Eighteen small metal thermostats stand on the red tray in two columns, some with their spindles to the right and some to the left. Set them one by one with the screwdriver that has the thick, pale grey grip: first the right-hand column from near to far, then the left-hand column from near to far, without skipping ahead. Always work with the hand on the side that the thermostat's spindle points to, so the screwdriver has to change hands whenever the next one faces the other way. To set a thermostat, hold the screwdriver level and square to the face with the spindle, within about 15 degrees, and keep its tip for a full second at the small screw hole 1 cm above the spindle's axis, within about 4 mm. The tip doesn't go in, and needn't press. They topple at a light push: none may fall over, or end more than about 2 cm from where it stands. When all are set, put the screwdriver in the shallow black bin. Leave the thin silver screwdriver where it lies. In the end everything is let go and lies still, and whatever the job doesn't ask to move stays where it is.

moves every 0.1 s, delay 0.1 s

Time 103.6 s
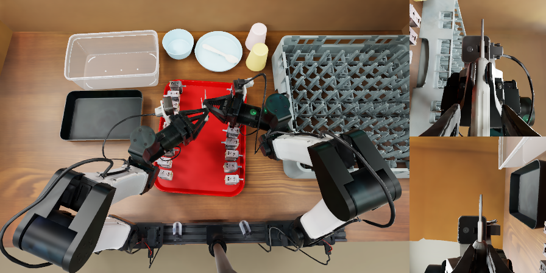C572 R501646323405501530501600501010 L504647315580501560500400502034

hold
hold
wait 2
R504499499 L497501498
R507499498 L494501496
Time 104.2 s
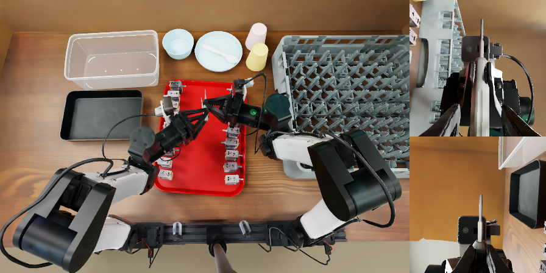C572 R501646323405501530501600501010 L504647315580501560500400502034

R518500493502500497490 L479500488500498500500
R530501488504501494490 L466496481501497500500
R528504477512500485490 L446492488502490500500
R518506466519497478490 L435492497501486500500
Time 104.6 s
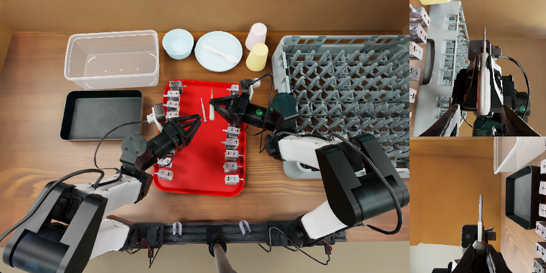C572 R508648323406508534508600498010 L494647310576501565500400503034

R503506463528493472490 L429495507500481500500
R494506466534490469490 L429495512501479500500
R488508472538486466490 L430496514500476500500
R487505479540483465490 L429498515499474500500
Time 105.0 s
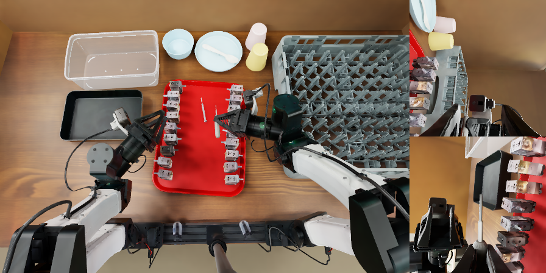C572 R508654309409533526538591515010 L469645315556501583499400502034

R488501486543478464490 L427497515500473500500
R488500488543474464490 L424497517499472500500
R489504488541468464490 L424496519499473500500
R490507489539463464490 L423494521500475500500
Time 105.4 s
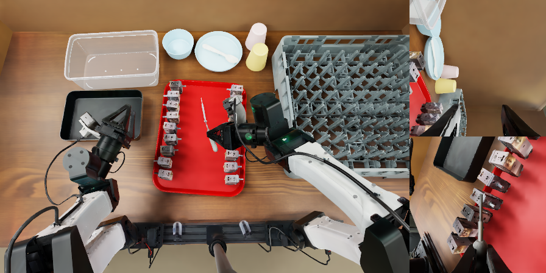C572 R503656302422560516558562553010 L446645318530502595498400503034

R491513490536458465490 L432491521501480501500
R491520489532454465490 L443490517502485501500
R491525489528451467490 L462489512502491502500
R490526491525449469490 L474490509502494502500
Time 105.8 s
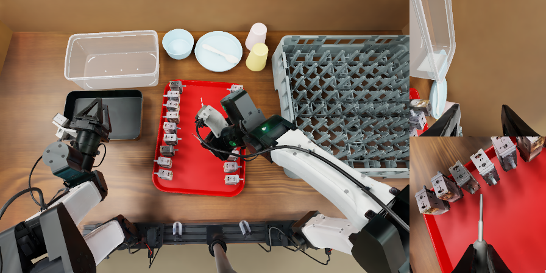C572 R499662296444583504541524588010 L428645323512503599497400503034

R489528495520454475490 L484491506502497502500
R488529497515459479490 L487493505501498501500
R490527499510472487490 L489493505
R490525500506484493490 L490493505502498501500
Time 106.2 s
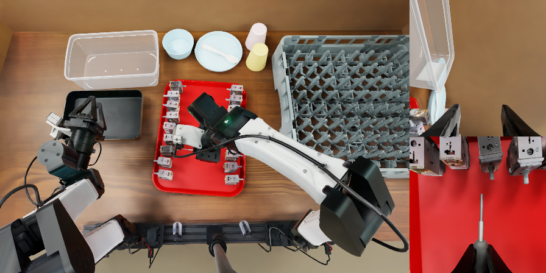C572 R495671294465594497503504600010 L426645324511502599497400503034

R494516500503492497490 L491494504
R496511499501496498490 L491494504
R498505498 L492493503
R498503497 L495495502
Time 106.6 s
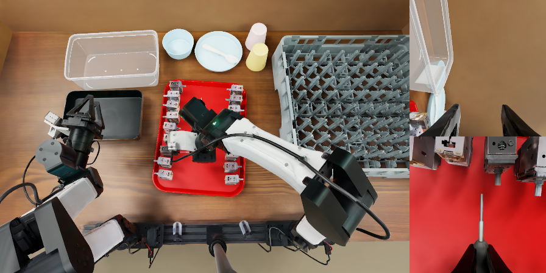C572 R493675295468595498497501600010 L425644325509501600497400502034

R499502497 L498498501
R498502497
R499502497
R498502497
R499502497
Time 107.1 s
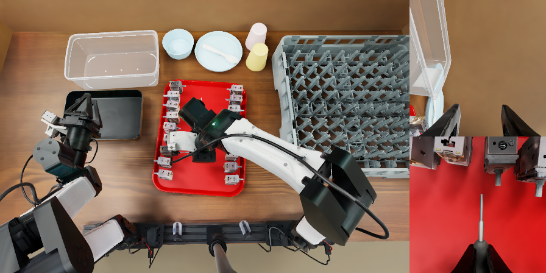C572 R493675295468595498497501600010 L424643325509501600498400501034

R499501498
hold
hold
R499501500
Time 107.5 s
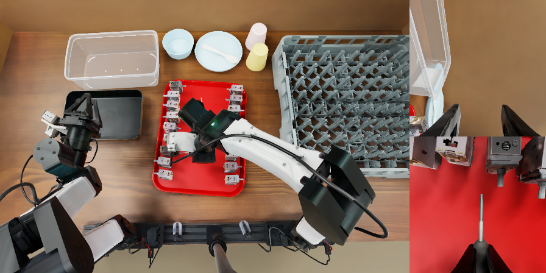C572 R493675294468595498496501600010 L424643325509501600498400501034

R499501502
R500503505
R500503508
R499504509
R498505509
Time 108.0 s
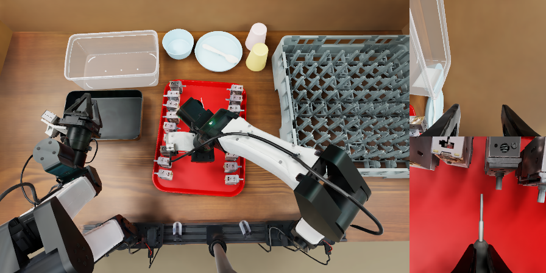C572 R492677295469595498494501600010 L424643325509501600498400501034

R497505508
R495505507
R494503506
R494503504
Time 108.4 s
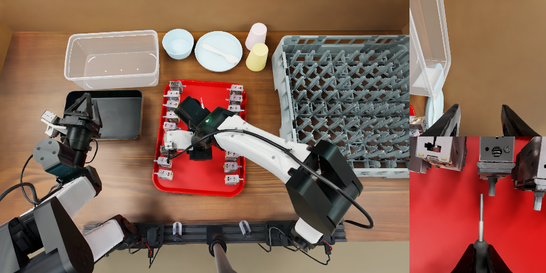C572 R491679297469595497494501600010 L424643325509501600498400501034

R494502503
R496501502
R497500502
R498500501
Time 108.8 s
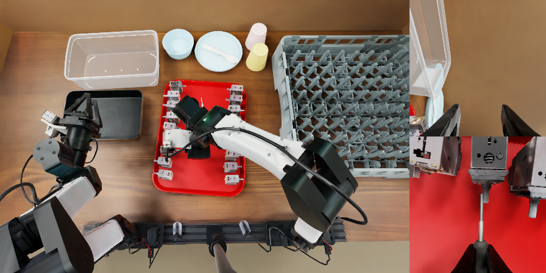C572 R490679298469595498494501600010 L424643325509501600498400501034

hold
hold
hold
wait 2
R498500500
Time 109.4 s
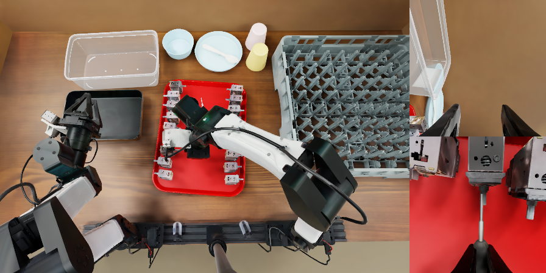C572 R489679298468595498495501600010 L424643325509501600498400501034

R497500500500501501490
R496500501
R496500500
R497500499
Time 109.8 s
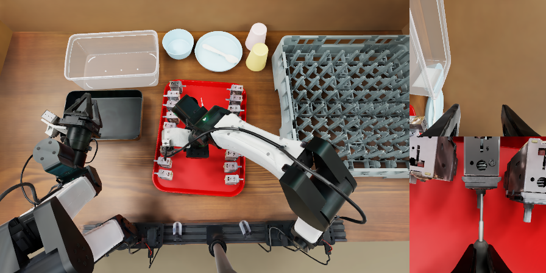C572 R489680299468595498496501600010 L424643325509501600498400501034

R497499499
R498499499
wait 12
R503499503500501500490
R506498506
R512496512500502500490
R517494517500503500490
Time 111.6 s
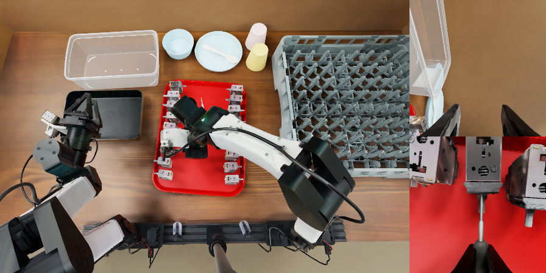C572 R488679299467594498496501600010 L424643325509501600498400501034

R521494516
R520494511
R515494505
R512494503
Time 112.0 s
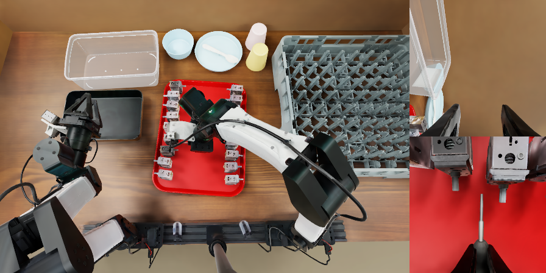C572 R493679304468595499500501600010 L424643325509501600498400501034

R508494505500500500490
R505495508
R499497509
R496501508500501500490
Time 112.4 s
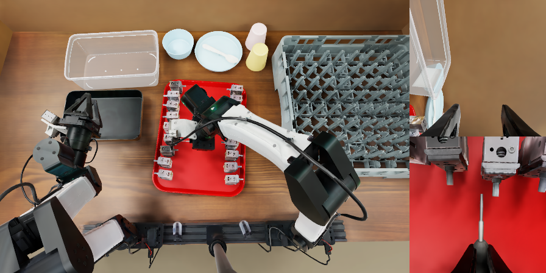C572 R492677306467594500500500600010 L424643325509501600498400501034

R497507504
R497508501
R499504501
hold
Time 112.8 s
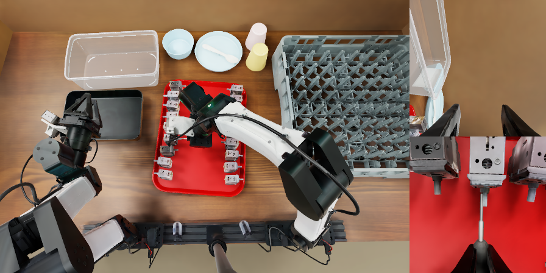C572 R491679307468595499500501600010 L424643325509501600498400501034

hold
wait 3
R500502500
R498502500
R498502500
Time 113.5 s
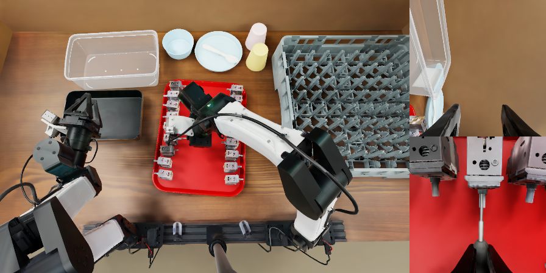C572 R491679307467595499501501600010 L424643325509501600498400501034

R498501500
hold
hold
hold
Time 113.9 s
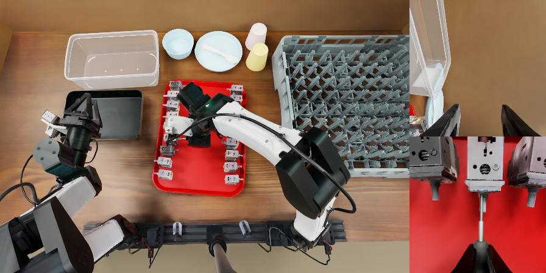C572 R490680307468595499501501600010 L424643325509501600498400501034

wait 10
R503499502500501500490
R505498505500502500490
R510496508500504500490
R514494511500505500490
R515493512500506500490
R514492511500505500490
R509491509500504501490
R505492509501504501490
